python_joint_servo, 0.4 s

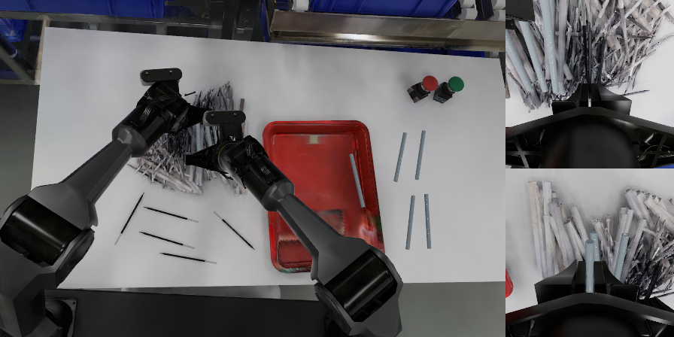R joints 41 120 -85 -1 43 31, 359 1 61, 26 17 -95, -20 97 12, 8. L joints -30 123 -95 8 57 -43, 425 108 65, 23 2 -97, -20 98 -2, 2. Camera 149 23 863, 23 -12 -97, 7 -99 14
right.servo_j([0.712, 2.091, -1.487, -0.025, 0.758, 0.545])
right.gripper.move(0.008)
left.servo_j([-0.519, 2.147, -1.657, 0.145, 0.998, -0.755])
left.gripper.move(0.002)

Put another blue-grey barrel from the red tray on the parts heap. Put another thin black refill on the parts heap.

right.servo_j([0.710, 2.071, -1.475, -0.039, 0.730, 0.544])
right.gripper.move(0.022)
left.servo_j([-0.522, 2.171, -1.671, 0.143, 1.024, -0.754])
left.gripper.move(0.017)
